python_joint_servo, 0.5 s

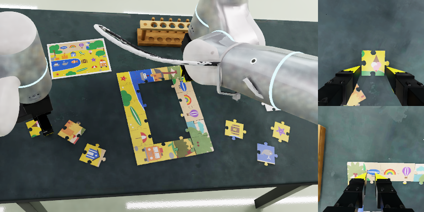R joints 50 -73 -38 82 2 36 108, 697 -35 45, 0 0 -100, -98 -19 0, 16. L joints -17 -35 41 104 33 52 -123, 555 376 13, 0 0 -100, 91 41 0, 55. Camera 145 206 850, 48 -16 -86, -7 -99 15
right.servo_j([0.877, -1.279, -0.669, 1.425, 0.039, 0.636, 1.888])
right.gripper.move(0.016)
left.servo_j([-0.305, -0.610, 0.724, 1.815, 0.574, 0.905, -2.154])
left.gripper.move(0.055)

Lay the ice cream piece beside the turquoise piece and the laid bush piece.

right.servo_j([0.880, -1.277, -0.670, 1.423, 0.038, 0.634, 1.889])
left.gripper.move(0.043)
